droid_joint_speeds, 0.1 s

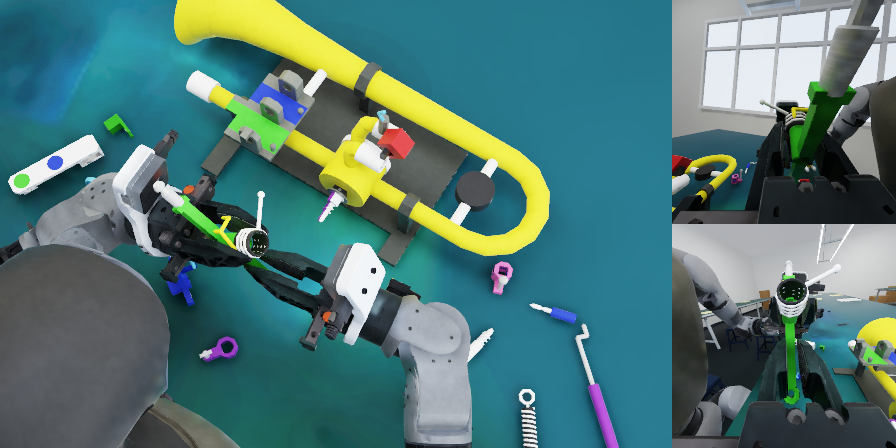R joints -16 -34 8 -20 44 19 65, 206 -12 200, 0 100 10, 100 1 -9, 10. L joints -20 35 -20 -15 -61 3 -59, 209 -3 242, -1 -90 45, -99 7 13, 25. Camera 6 -175 949, 33 14 -93, 40 -92 0

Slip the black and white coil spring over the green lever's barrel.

[0.00, 0.00, 0.00, 0.00, 0.00, 0.00, 0.00, 1.00, 0.07, 0.03, 0.03, 0.04, -0.01, -0.05, -0.11, 0.92]
